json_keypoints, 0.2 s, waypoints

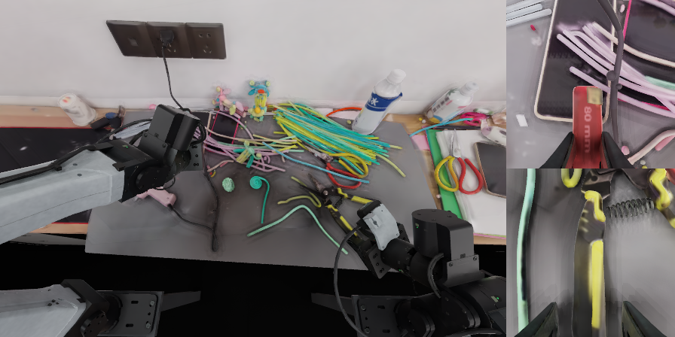R 163 -230 18, 49 37 -79, 60 -80 0, 42. L 352 175 81, 65 5 -76, 6 -100 -1, 17. Camera 59 4 557, 46 1 -89, 2 -100 -1
{"right": {"points": [104.3, -274.2, 113.4, 144.6, -205.7, 18.4, 181.8, -255.1, 18.6]}, "left": {"points": [274.8, 169.8, 172.7, 353.4, 156.6, 81.2, 351.2, 193.8, 81.5]}}

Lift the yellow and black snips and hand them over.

{"right": {"points": [101.8, -273.2, 107.7, 142.4, -204.2, 13.0, 179.9, -254.1, 13.2]}, "left": {"points": [218.2, 282.5, 171.6, 303.7, 280.1, 86.9, 302.1, 300.1, 87.0]}}
